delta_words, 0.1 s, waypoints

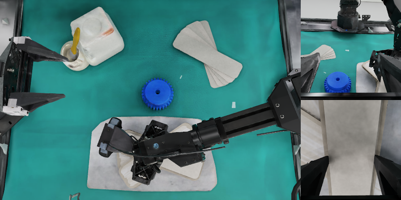R 2 745 5, 2 100 0, 32 -1 95, 55. L -180 507 150, 100 6 -1, -1 -5 -100, 70. Camera 811, 0 98 20, 100 0 0

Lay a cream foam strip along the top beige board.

R down 2 away 1 ccw 1 close 11 L right 3 down 3 near 2 tipleft 1 close 45
